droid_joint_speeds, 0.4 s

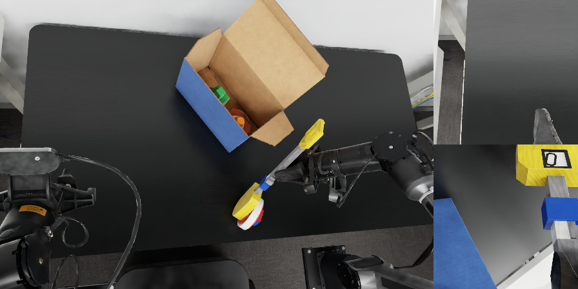R joints 3 86 -48 50 66 114, 240 -137 191, 1 69 -73, -68 54 50, 16. L joints 11 58 -49 -10 53 15, 259 317 268, 56 -3 -83, -6 -100 0, 35. Camera 163 197 850, 22 -27 -94, -12 -96 25

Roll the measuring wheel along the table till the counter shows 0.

[0.44, -0.69, 0.01, -0.21, 0.10, 0.05, 1.00, 0.00, 0.00, 0.00, 0.00, 0.00, 0.00, 0.64]
